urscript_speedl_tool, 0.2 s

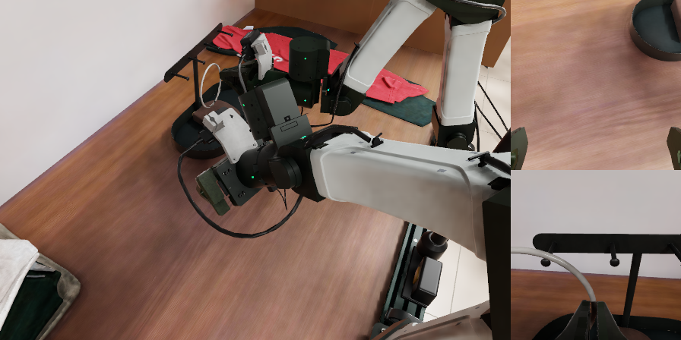R -61 426 665, -91 5 40, 40 -1 91, 4. L -51 452 410, -54 68 49, 67 1 74, 95. Camera 600, 0 73 68, 100 0 0

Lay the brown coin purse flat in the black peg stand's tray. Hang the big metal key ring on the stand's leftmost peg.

speedl(in_tool([0.001, 0.001, -0.003, 0.00, 0.00, 0.00]), a=5) # right
rq_move(255) # right
speedl(in_tool([0.000, 0.000, 0.000, 0.00, 0.00, 0.00]), a=5) # left
rq_move(0) # left
